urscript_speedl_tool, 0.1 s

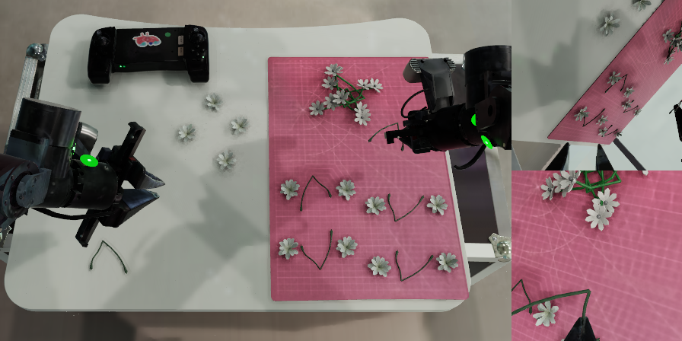R 236 738 402, -34 87 35, 93 27 25, 1. L -127 690 291, 59 76 27, 49 -60 64, 17. Camera 845, 1 91 42, 100 -1 0

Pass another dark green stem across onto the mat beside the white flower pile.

speedl(in_tool([-0.062, 0.122, 0.132, -0.54, -0.09, -0.18]), a=5) # right
rq_move(255) # right
speedl(in_tool([0.007, -0.151, 0.036, 0.88, 0.71, 0.54]), a=5) # left
rq_move(206) # left
